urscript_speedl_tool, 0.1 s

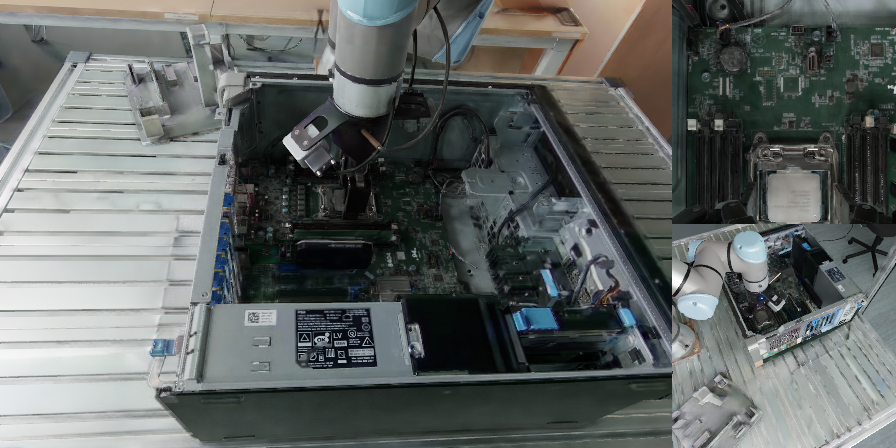R 58 460 417, 0 100 -1, 4 -1 -100, 61. Camera 494, 7 78 62, 100 -8 0

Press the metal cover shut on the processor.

speedl(in_tool([-0.003, 0.014, -0.005, -0.03, -0.01, 0.00]), a=5)
rq_move(71)
